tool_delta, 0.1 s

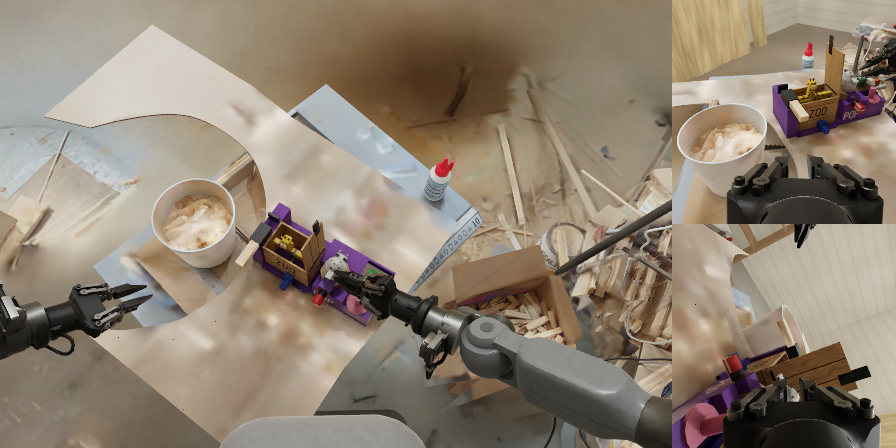R 14 979 368, -83 24 50, -1 -91 42, 17. L -336 926 316, 67 55 50, 59 0 -80, 22. Camera 1113, 1 90 44, 100 -1 0

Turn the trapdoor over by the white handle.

R499501494499499500499 L500500500500500500499
